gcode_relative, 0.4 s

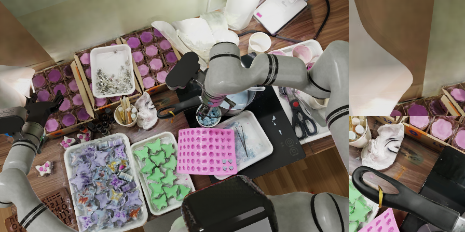R 307 -110 152, 0 0 -100, 48 -88 0, 9. L 523 309 136, 78 -24 -58, -28 -96 3, 66. Camera 133 59 1008, 22 -9 -97, -37 -93 0

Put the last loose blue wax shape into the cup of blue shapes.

T1 G91 G1 X-0.1 Y-0.8 Z-0.3 A-0.1 B0.1 C-0.1 S21.8
T2 G91 G1 X0.0 Y0.0 Z0.0 A0.0 B0.0 C0.0 S65.6
